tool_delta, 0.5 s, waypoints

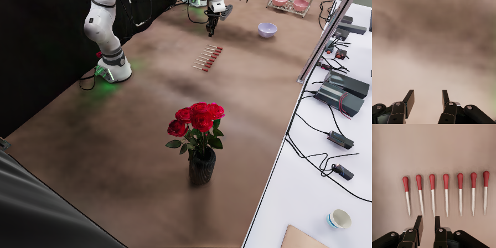R 158 730 1186, 0 100 1, -50 1 -87, 21. L 404 677 1516, -16 98 9, -97 -17 16, 45. Camera 869, 0 83 56, 100 0 0

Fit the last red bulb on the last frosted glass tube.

R482559489499500496501 L500499498500500500499
